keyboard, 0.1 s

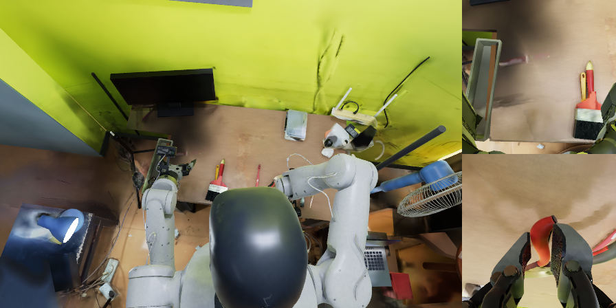R 215 1302 273, 1 100 8, -98 2 -20, 19. L -223 1075 369, 11 57 81, 99 -2 -12, 121. Camera 1359, -1 94 34, 100 1 0

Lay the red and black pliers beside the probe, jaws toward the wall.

R> d7 f1 s1 i1 q4 x19
